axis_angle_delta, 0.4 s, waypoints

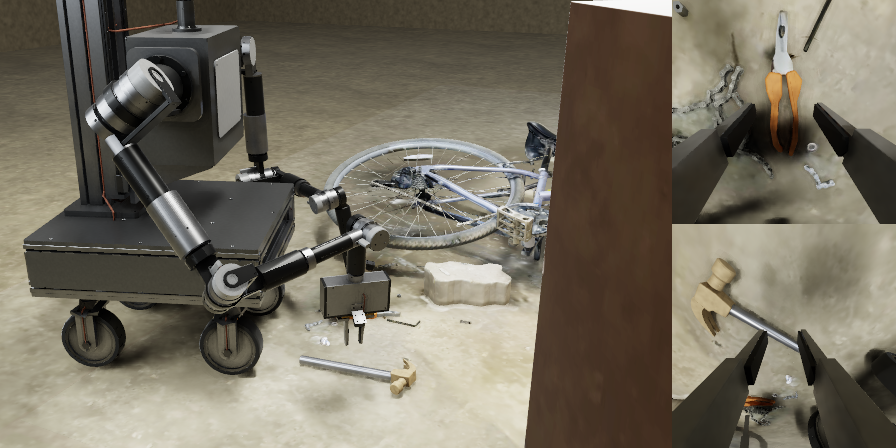R 410 -192 130, -3 10 -99, -94 -35 -1, 26. L 400 177 74, 21 1 -98, 10 -99 1, 51. Camera 535 -1711 970, -10 93 -34, 99 11 0

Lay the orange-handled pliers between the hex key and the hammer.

right position: 0.1 -0.4 -0.1; rotation: -0.28 0.50 -0.82 0.6; gripper: 2.7
left position: -0.3 0.1 -0.8; rotation: 0.85 -0.38 0.36 0.3; gripper: 5.2
